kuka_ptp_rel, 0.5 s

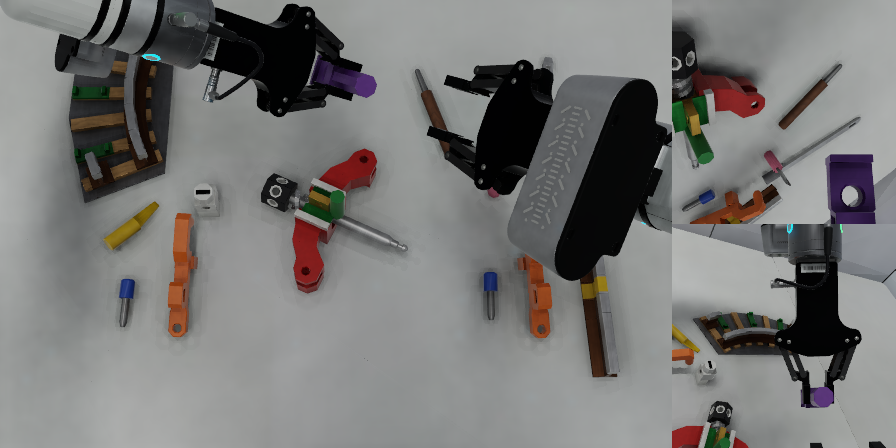R joints 84 47 -13 128 -25 -33 -83, 387 -76 291, 58 54 -62, 81 -30 50, 32. L joints -82 -88 30 -28 -42 -65 -28, 459 8 219, 9 -78 -62, 81 -30 50, 18. Camera 110 14 790, 35 0 -93, 0 -100 0

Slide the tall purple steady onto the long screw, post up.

R: PTP_REL {A1 1.74, A2 6.55, A3 0.69, A4 -5.15, A5 2.68, A6 -0.82, A7 0.28}
R: GRIP(31.2)
L: PTP_REL {A1 0.26, A2 0.15, A3 -1.29, A4 0.00, A5 1.45, A6 0.22, A7 -0.29}
L: GRIP(0.0)
